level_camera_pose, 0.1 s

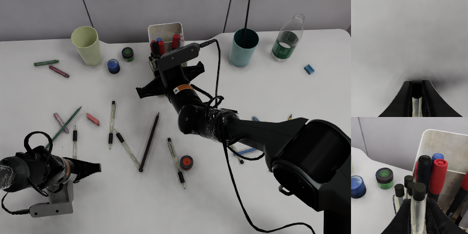R -34 697 435, -36 41 84, 91 -5 41, 11. L -255 824 191, -3 98 18, -99 0 -12, 8. Camera 838, 0 92 39, 100 0 0
R492674359464541584591495541011 L436706298497598518401500488008

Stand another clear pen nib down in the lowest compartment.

R492678358466543583591495540021 L437702298489599512401491489000
